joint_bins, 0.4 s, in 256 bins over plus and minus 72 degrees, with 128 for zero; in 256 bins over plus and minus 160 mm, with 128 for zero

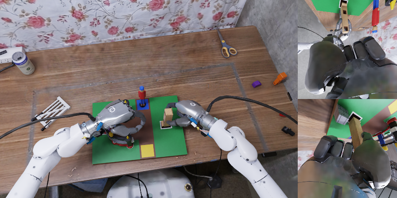R joints -71 -36 -7 -118 -33 1 19, 478 -110 99, 5 50 -87, -100 8 -2, 28, tips -67 -146 225, -65 -185 228, -24 -140 128, -9 -151 127, 10 -155 115. L joints 38 53 39 -97 23 -46 4, 421 5 208, -14 -64 -76, 77 -55 32, 0, tips -58 169 201, -59 174 202, -31 151 116, -11 156 108, 6 158 101. Camera 112 38 1037, 45 -8 -89, -17 -98 0

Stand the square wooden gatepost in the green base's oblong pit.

127 129 128 129 128 130 126 0 128 128 128 128 128 128 128 128 128 128 128 128 128 128 128 128 128 128 128 128 128 128 0 128 128 128 128 128 128 128 128 128 128 128 128 128 128 128
